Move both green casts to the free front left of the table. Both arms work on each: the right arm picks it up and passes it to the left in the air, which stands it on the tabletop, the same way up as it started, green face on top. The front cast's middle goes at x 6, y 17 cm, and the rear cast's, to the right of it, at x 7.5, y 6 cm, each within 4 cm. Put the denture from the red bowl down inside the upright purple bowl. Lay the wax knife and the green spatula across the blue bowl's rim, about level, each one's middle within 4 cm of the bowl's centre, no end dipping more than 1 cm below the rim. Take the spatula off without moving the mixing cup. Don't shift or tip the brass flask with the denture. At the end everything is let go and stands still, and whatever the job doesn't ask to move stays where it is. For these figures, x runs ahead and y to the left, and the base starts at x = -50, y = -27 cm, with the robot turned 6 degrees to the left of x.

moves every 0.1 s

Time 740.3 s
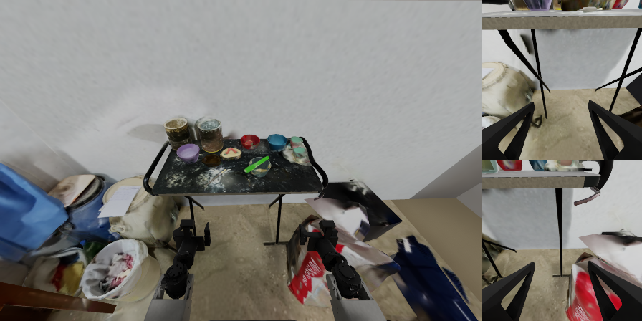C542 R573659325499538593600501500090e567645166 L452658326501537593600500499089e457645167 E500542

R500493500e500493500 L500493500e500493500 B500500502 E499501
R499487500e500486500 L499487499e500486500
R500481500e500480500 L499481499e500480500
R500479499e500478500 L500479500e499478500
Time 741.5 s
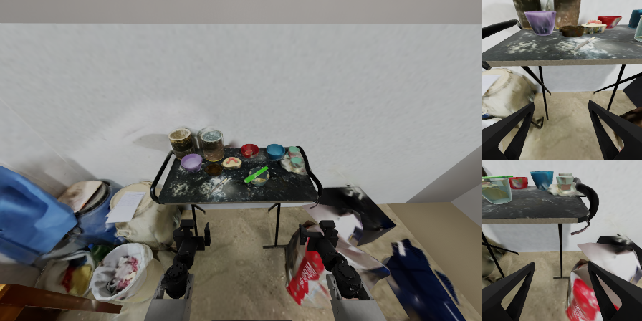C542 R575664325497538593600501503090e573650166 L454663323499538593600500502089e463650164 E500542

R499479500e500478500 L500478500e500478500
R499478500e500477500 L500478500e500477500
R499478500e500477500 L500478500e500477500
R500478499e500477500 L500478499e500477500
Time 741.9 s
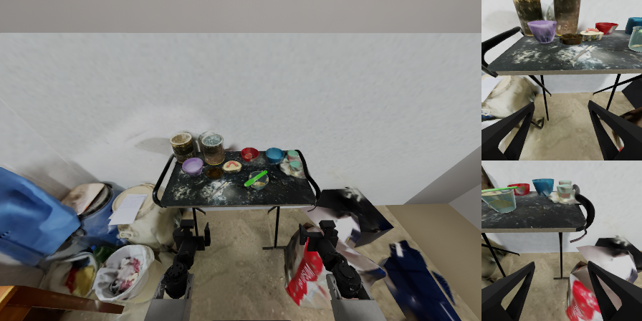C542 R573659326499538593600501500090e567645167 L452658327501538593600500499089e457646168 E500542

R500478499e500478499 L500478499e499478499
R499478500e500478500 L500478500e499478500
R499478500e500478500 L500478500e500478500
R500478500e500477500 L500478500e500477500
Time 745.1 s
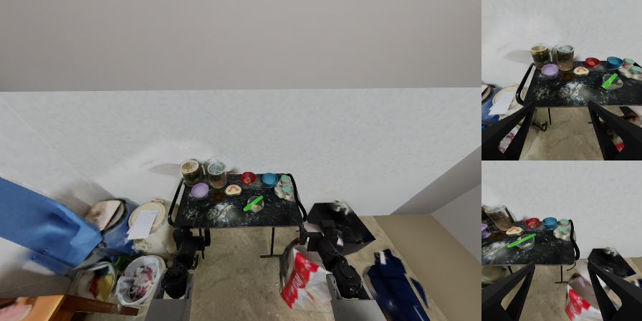C542 R572660325498538593600501501090e568646166 L451659325500538593600500500089e457646166 E500542

R500478500e500478500 L500478500e500478500
R500478500e500477500 L500478500e500477500
R500478500e500477500 L500478500e500477500
R500478500e500478500 L500477500e499478500
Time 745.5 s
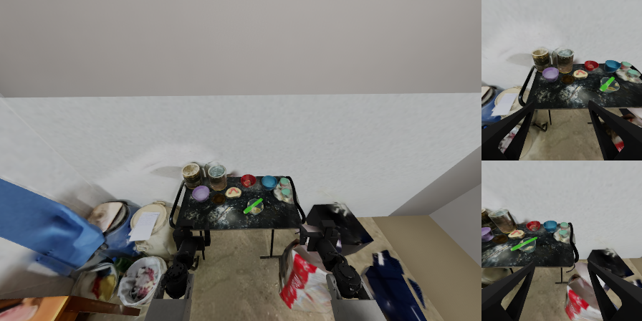C542 R577655328499538593600501501090e572642169 L456654328500538593600500500089e462642169 E500542

R500485500e500485500 L500484500e500485500
R500492500e500492500 L500492500e500492500
R500497500e500497500 L500497500e500497500
Re500498499 Le500498500
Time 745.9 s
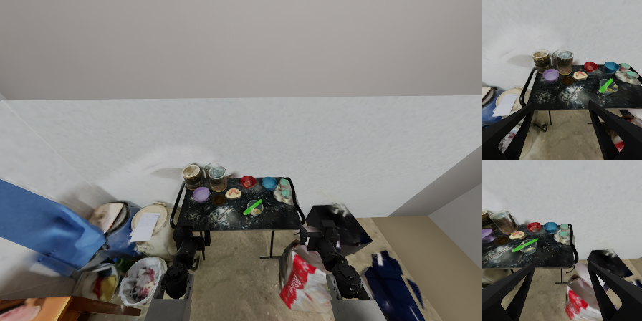C542 R576659323499538593600501500090e570646165 L455658324501537593600500499089e460646165 E500542

Re500498500 Le500498500
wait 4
B505503500
B509505500
B513507500
B516509500
B517510500
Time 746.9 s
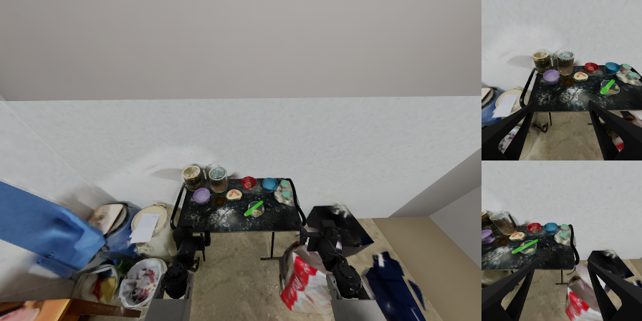C542 R574659324499538593600501500090e568645165 L453658325501537593600500499089e458645166 E500542

B517510500
B518510500
B518510500
B518510500
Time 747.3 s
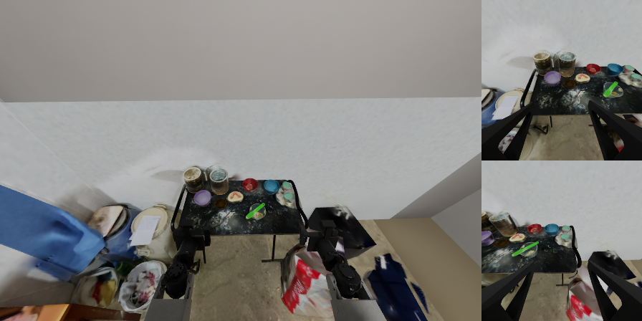C542 R574657325499538593600501501090e569643166 L453656325500537593600500500089e459643166 E500542

B517510500
B517510500
B517510500
B517510500
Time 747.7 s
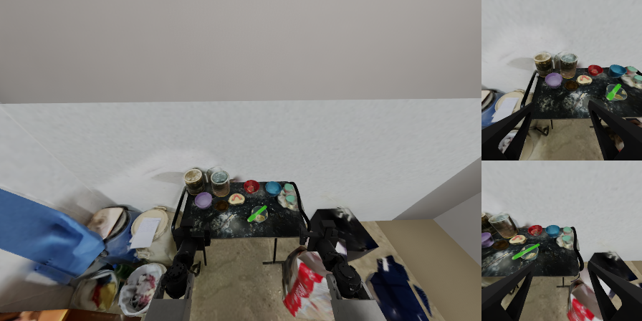C542 R572657327499538593600501501090e567643168 L451656327500537593600500499089e457644168 E500542

B517511500
B517511500
B518510500
B518510500
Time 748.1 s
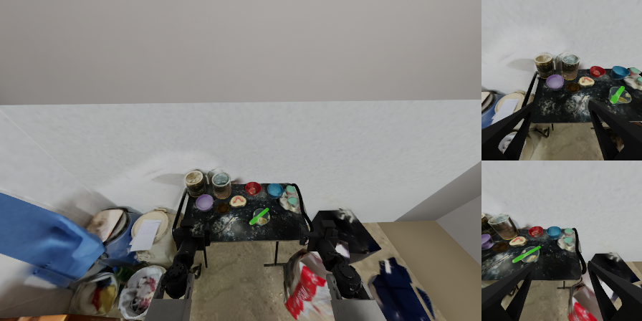C542 R573663324499538593600501500090e568650165 L453662324501537593600500499089e458650165 E500542

B518510500
B517510500
B517510500
B517510500
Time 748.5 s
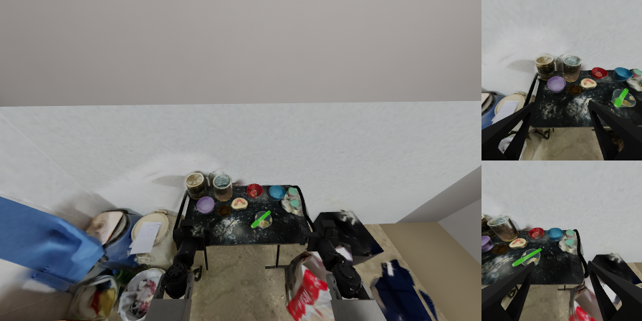C542 R573659325499538593600501501090e568645166 L452658325500537593600500500089e458645166 E500542

B517510500
B518510500
B518510500
B518510500
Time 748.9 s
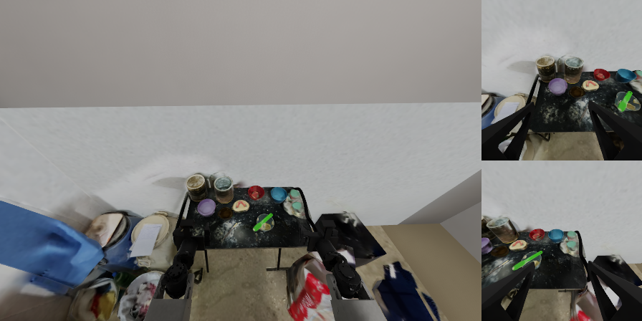C542 R574660324499538593600501500090e568647166 L453659325501537593600500499089e458647166 E500542

B517510500
B517510500
B517510500
B517510500
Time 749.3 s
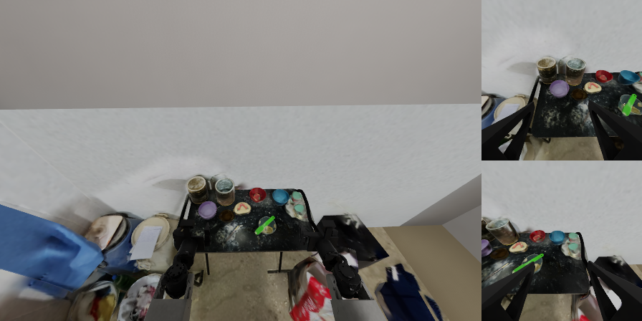C542 R570658326499538593600501500090e564644168 L449657327501537593600500499089e454645168 E500542

B517511500
B517511500
B517511500
B518510500
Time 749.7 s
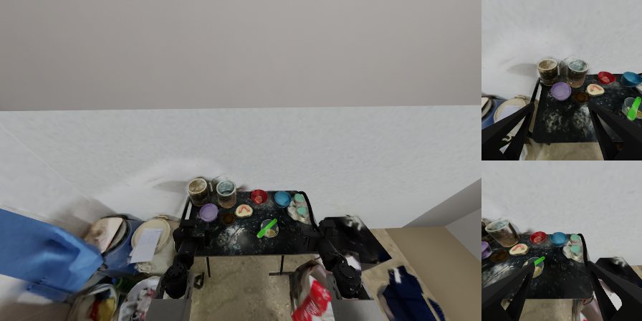C542 R575659327500538593600501500090e569645168 L454658328501537593600500499089e458645169 E500542

B518510500
B518510500
B518510500
B517510500
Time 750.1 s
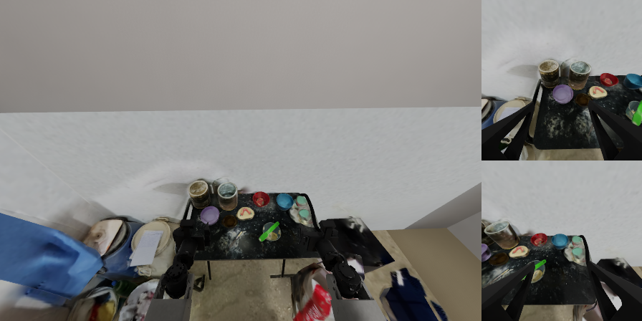C542 R571660322499538593600501501090e566647163 L450660322500537593600500500089e456647163 E500542

B517510500
B517510500
B517510500
B517510500
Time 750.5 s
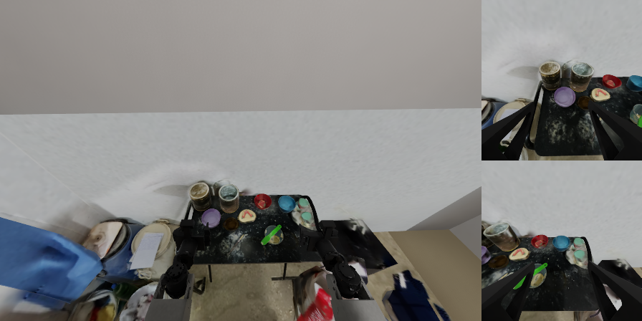C542 R574659325499538593600501500090e569646166 L453659325501537593600500499089e459646166 E500542

B517510500
B517510500
B518510500
B518510500
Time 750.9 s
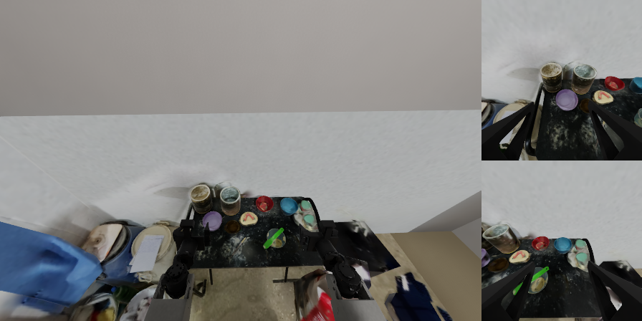C543 R575661326499538593600501501090e570647167 L454660326500537593600500500089e460647167 E500542

B518510500
B517510500
B517510500
B517510500
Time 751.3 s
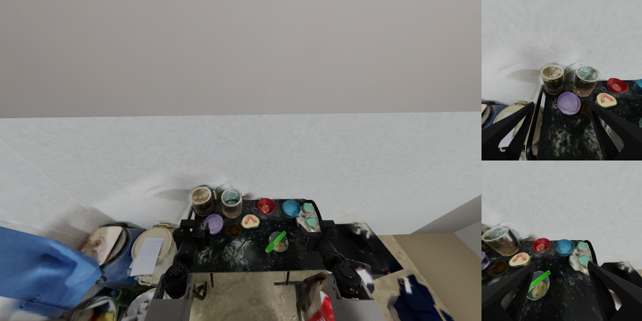C542 R574653323499538593600501500090e568640164 L454653324501537593600500499089e458640165 E500542

B517510500
B518511500
B518511500
B518511500
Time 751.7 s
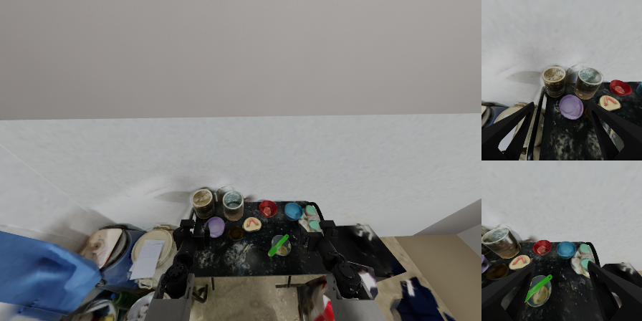C543 R573661320501538593600501498090e565648162 L453661324503537593600500497089e454648165 E500542

B517510500
B517510500
B517510500
B517510500
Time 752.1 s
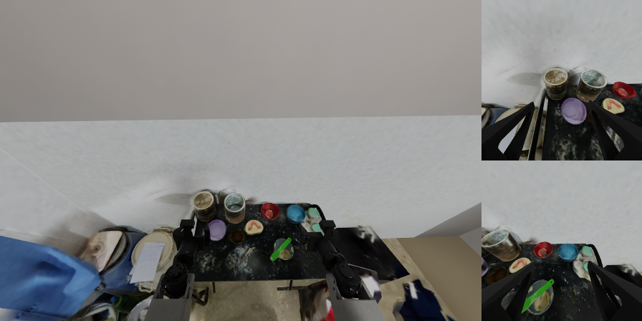C542 R575659322499538593600501501090e570645163 L454658323500537593600500500089e459645164 E500542

B518510500
B518510500
B517510500
B517510500
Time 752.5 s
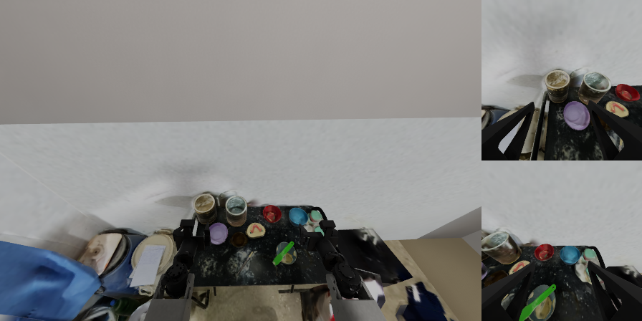C542 R575656327499538593600501500090e569642168 L454655327501537593600500499089e459642168 E500542

B513508500
B509505500
B505503500
hold
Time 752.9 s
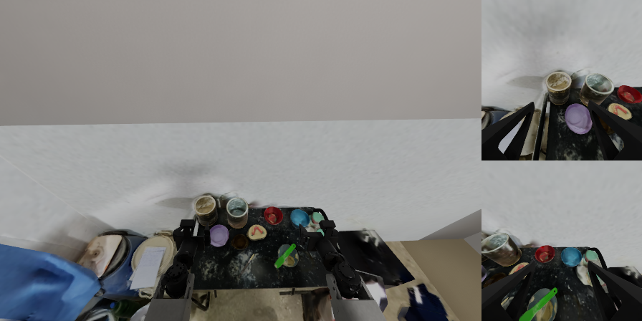C542 R570655322500538593600501499090e563642164 L449654324502537593600500498089e452642165 E500542

hold
hold
R505502504498496498500
R509506509495493495500
R518510516493489491500
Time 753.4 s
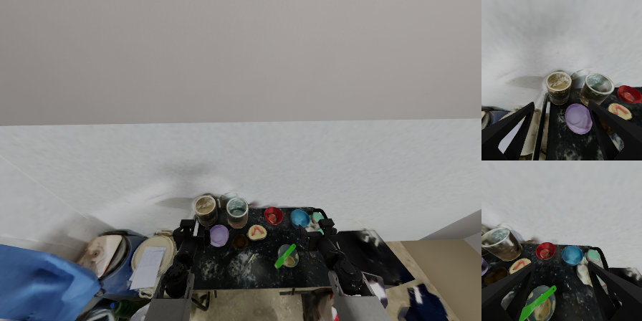C542 R571658324495543590600499506090e569642166 L449654324502537593600500498089e452642165 E500542

R524511521492487490500
R521510519491486489500
R519507516491486489500
R515505515491486489500
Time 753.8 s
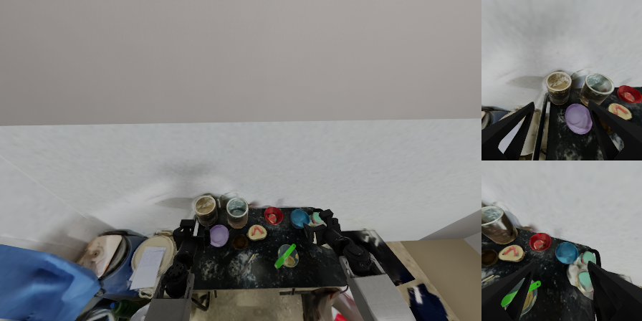C542 R578662330485555582596488525090e590643177 L449654324502537593600500498089e452642165 E500542

R515506514491486489500
R517507516491486489500
R520507516491486488500
R521508517491486488500e557477540
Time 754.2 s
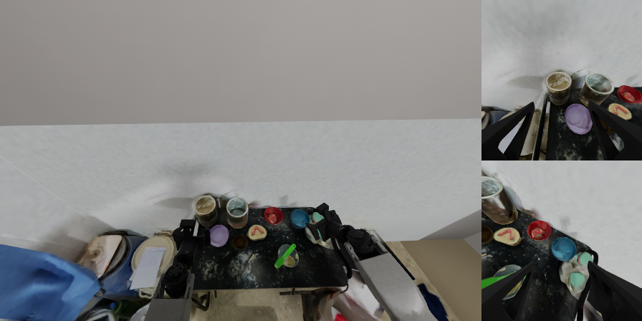C542 R582666334478567571587481545090e610638189 L449654324502537593600500498089e452642165 E500542

R522508518491485488500e556474542
R524509519490485488500e553471545
R526508521490485487500e549469547
R527506522491485487500e543468548
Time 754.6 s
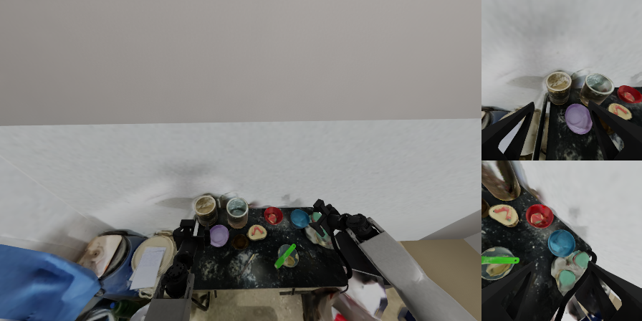C542 R587672339474579555573479565090e627629204 L449654324502537593600500498089e452642165 E500542

R527505522492485488500e537468547
R527503522492486489500
R525503522492487489500
R523503522492487489500
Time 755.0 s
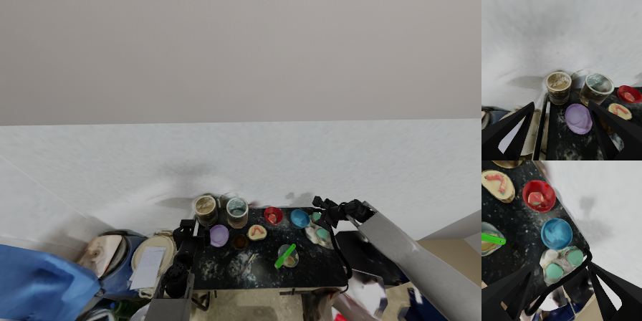C542 R594677344476589539556480580090e638619219 L449654324502537593600500498089e452642165 E500542

R522504522492486489500e511478543
R523503521491485488500e507479543
R523503521491484488500e504481544
R522503521490484487500e500483544
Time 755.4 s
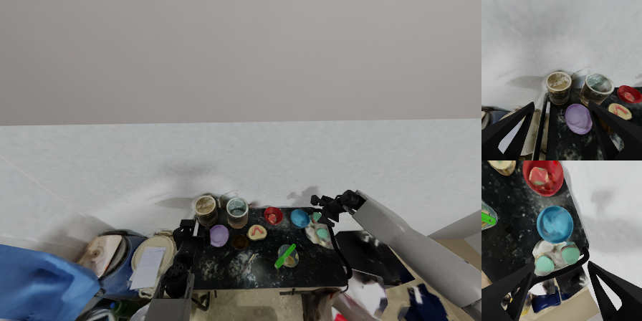C542 R599681348481595525538484591090e640614232 L449654324502537593600500498089e452642165 E500542

R521502520490484487500e497485543
R522507522490483487500e491488544
R522511524490484488500e487492543
R515508521494489492500e487495532
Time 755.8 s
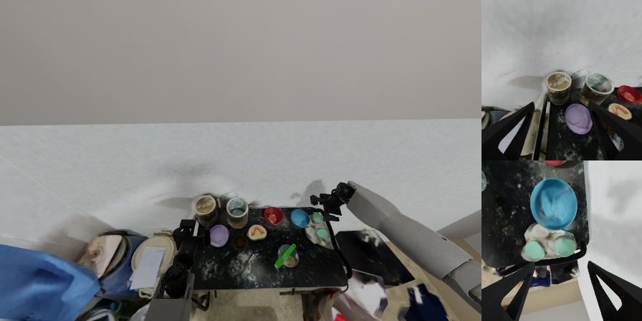C542 R607686353492599510519492598090e638611244 L449654324502537593600500498089e452642165 E500542

R506509515494490494500e486498526
R501510508494491494500
R499509504496494496500
R497507504498496498500
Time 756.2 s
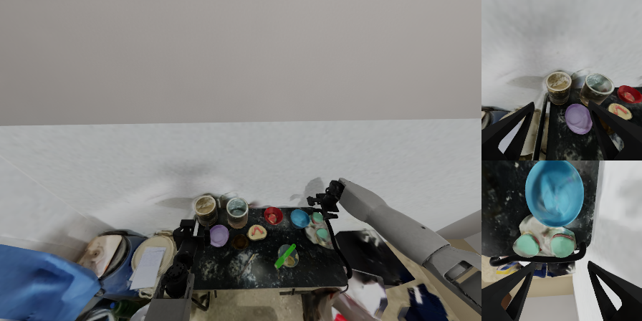C542 R608690355499600502507498600090e634611252 L449654324502537593600500498089e452642165 E500542

R499507502499497499500
R501506501499498499500
R499505501
R499506501
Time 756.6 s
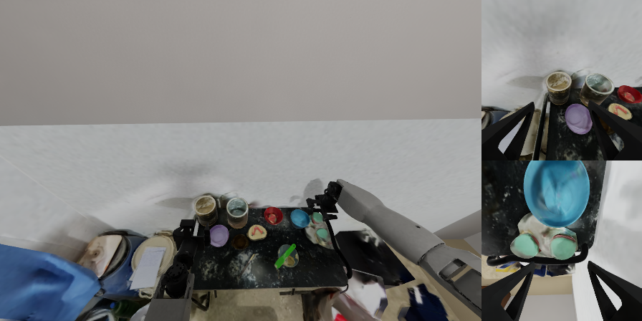C542 R608693355500600501505500600090e633612253 L449654324502537593600500498089e452642165 E500542

R498506502
R498507501
R499505501
R499502500
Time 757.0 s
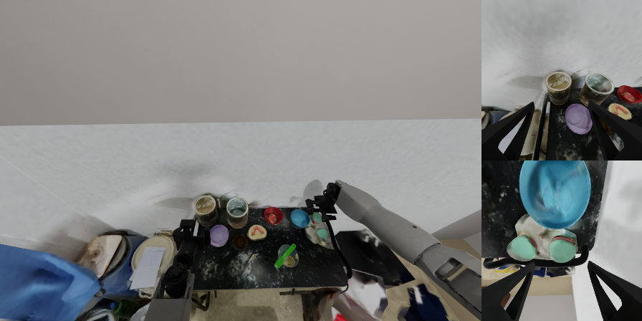C542 R608695356499600501505499600090e631613253 L449654324502537593600500498089e452642165 E500542

hold
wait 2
R501510500
R502518500
R501518498
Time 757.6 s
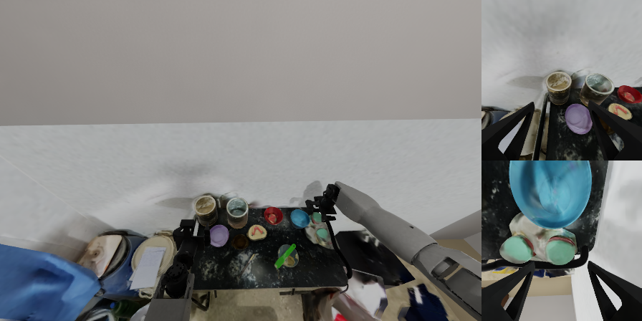C542 R609699357500600501505499600090e630614254 L449654324502537593600500498089e452642165 E500542

R499515498
R500513499
R500512499
R499510498
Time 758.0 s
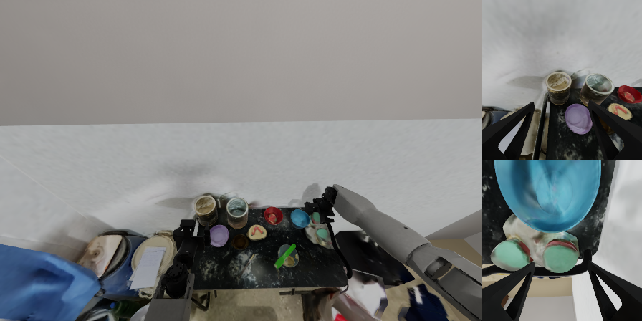C542 R609704356500600501505499600090e628615255 L449654324502537593600500498089e452642165 E500542

R499508498
R499507499
R500507499
R500508499
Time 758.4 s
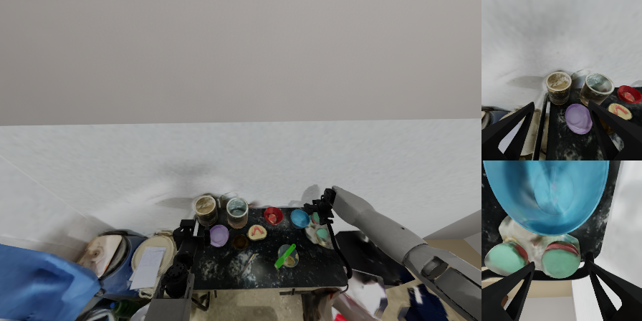C542 R609707356500600501505499600090e627616255 L449654324502537593600500498089e452642165 E500542

R499506499
R499503499500500499460
R499501499500500500460
R499500499500500500460
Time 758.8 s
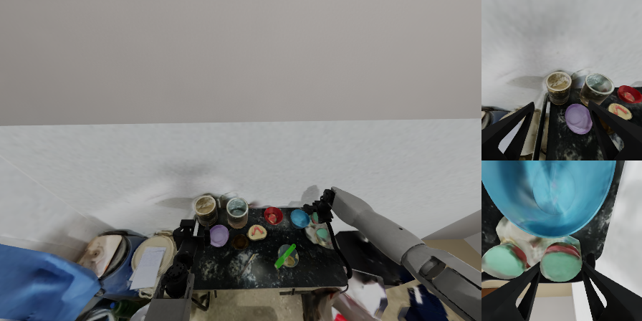C542 R609708356500600501505499600066e626617255 L449654324502537593600500498089e452642165 E500542

R499500499500500500460
R500500499500500500460
R500500499500500500460
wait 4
R501486500 L504505496501505499500
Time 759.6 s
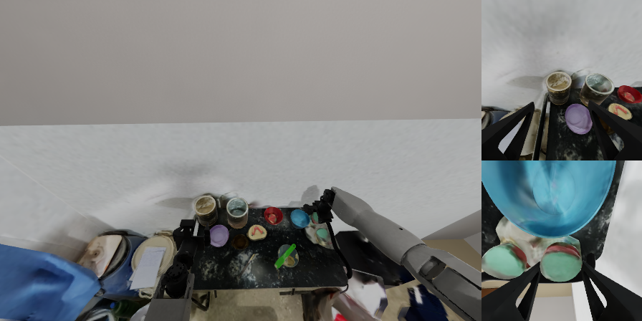C542 R609708356500600501505499600066e627616255 L450654325503537593600500497089e451642165 E500542

R503472501 L508510493502509498500
R503460502500495500490 L508516490501511499500
R506455505501490500490 L507519488501512499500
R506457507501490500490 L508515490501511499500
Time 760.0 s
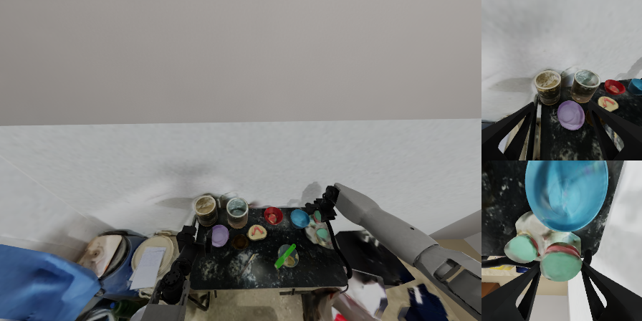C542 R608699354500600499498501600066e631613253 L454658322517534593598497483089e445640162 E500542

R493465501501488499490 L506512492502511499500
R480472493501484499490 L506510493503514498500
R481481492501488500490 L502507495501510499500
R479489492500490500490 L499507495501508500500
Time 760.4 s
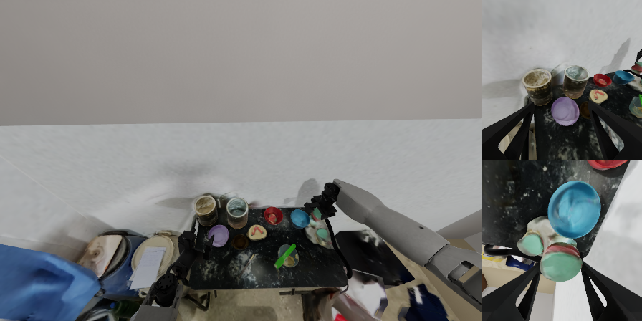C542 R601689352499600501479499598066e635610252 L456663319534530589594496466089e435638162 E500542

R475494489500489500490 L504506495502510498500
R470495486500487500490 L507508494502512498500
R467494485500487500490 L504511494501511499500
R468495485500488500490 L505509495502511499500
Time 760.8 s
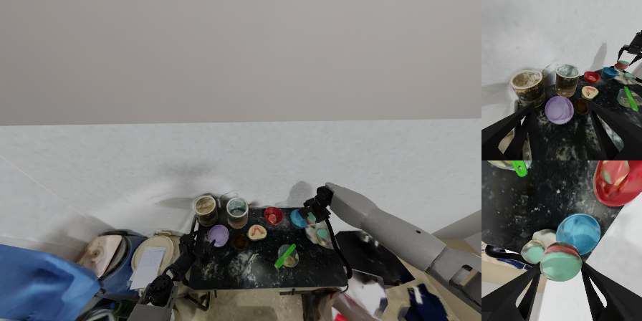C542 R589688346500600501462499593066e635610251 L459666316548527583587494451089e428637163 E500542

R467495486500488500490 L506509495502511498500
R481495492501492500490 L503505498501507499500
R478495493501492500490 L502505498501507499500
R474495490501490500490 L506506495502509498500
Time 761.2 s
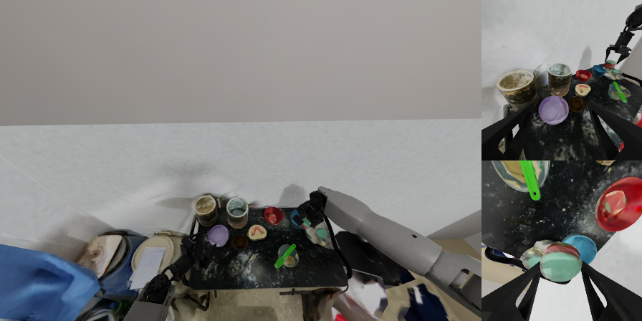C542 R580688342500600501451499587066e635611251 L461669315559523577580493441089e423636165 E500542

R467495486500487500490 L507509494502511498500
R463495485500487500490 L505510494502511499500
R463494487500487500490 L506509495503511499500
R464494487500487501490 L506508496503511498500
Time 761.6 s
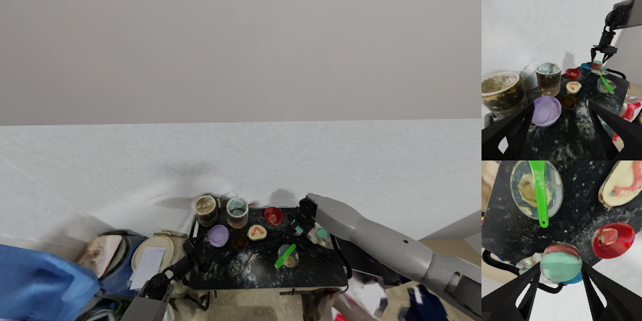C542 R568689335500600500438500578066e633613251 L464673312570520569571494430089e418636168 E500542

R465493489501487500490e489507503 L506509496502511498500
R466493489501487500490 L505508496502511499500
R463494487501487501490 L505508496502511499500
R464495485500487501490 L505507496502511498500
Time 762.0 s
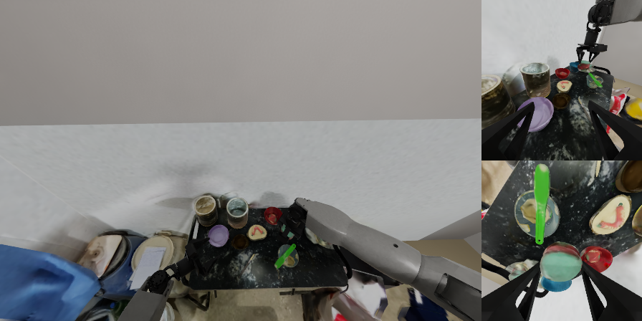C542 R553689328499600500423499564066e628617252 L467677309582515555557494418089e414637175 E500542

R465495486500487500490 L504507497502511498500
R465494488501488500490 L504507497503511498500
R464492490501488500490 L504506498503511498500
R464492489501487500490 L504505498502511498500
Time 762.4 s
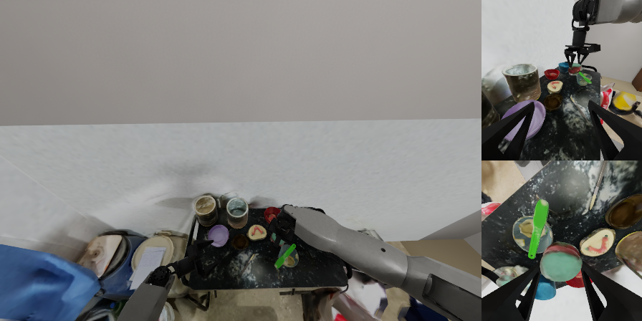C542 R539689321500600499413500550066e623620254 L470680306590511541542495409089e411638181 E500542

R464493490501487500490 L504505498502511499500
R464493489501487501490 L503504499503511499500
R464493489501487501490e485499516 L503504499503511498500
R465493488501487500490e485498517 L503503500503511498500
